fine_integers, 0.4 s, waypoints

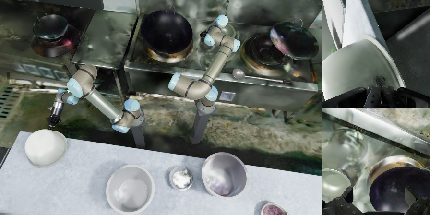R 374 -360 443, 50 0 -87, -2 100 -2, 88. L 24 964 49, -78 44 -45, 21 -49 -85, 0. Camera -896 258 1676, 50 -10 -86, -19 -98 0
37360,-35996,44288,-378,26212,-118,8759,2370,96373,4861,-20062,-7651,8547,45

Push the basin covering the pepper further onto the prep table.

37361,-35997,44289,-378,26211,-118,8760,13,97345,4861,-19982,-8062,8774,48
